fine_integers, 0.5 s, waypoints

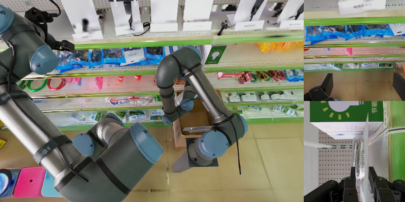R 565 -325 57, 96 -27 0, 0 0 -100, 22. L 375 362 444, 51 2 -86, 0 -100 -2, 88. Camera -154 -33 953, 46 1 -89, -2 -100 -2
56499,-32533,5721,-10625,14104,-14095,2158,37549,36248,44422,-30072,76,-8219,8756

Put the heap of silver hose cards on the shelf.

56735,-32559,4710,-10632,14100,-14126,0,37550,36249,44422,-30072,76,-8218,8760
